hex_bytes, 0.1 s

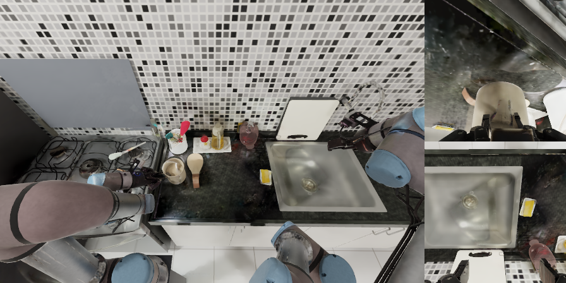R 472 555 418, 0 89 45, -100 -1 1, 87. L -264 862 466, 62 64 45, -58 -1 82, 32. Camera 1006, 0 78 63, 100 0 0

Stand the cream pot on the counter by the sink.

800800800800800800008808800807800800800FFE
